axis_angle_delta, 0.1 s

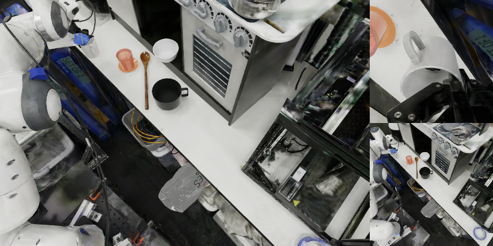R 546 574 81, 19 17 -97, -73 68 -3, 7. Camera 262 -277 848, 32 30 -90, 64 -77 -3

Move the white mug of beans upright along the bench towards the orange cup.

position: 4.4 1.7 -6.7; rotation: -0.43 -0.51 0.74 1.6; gripper: 0.0
